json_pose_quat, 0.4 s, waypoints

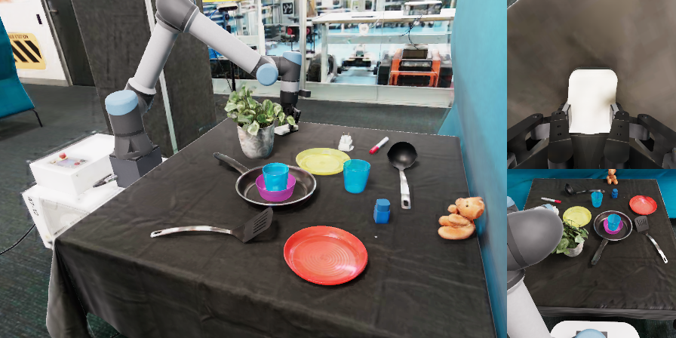R 519 360 21, -6 -12 -99, 87 -49 0, 40. Camera 994 -908 552, -40 79 -47, 90 42 -7
{"arm": {"position": [0.519, 0.360, 0.021], "rotation": [0.037, 0.860, 0.505, -0.059], "gripper": 0.040}}

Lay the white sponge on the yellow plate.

{"arm": {"position": [0.527, 0.357, 0.039], "gripper": 0.000}}
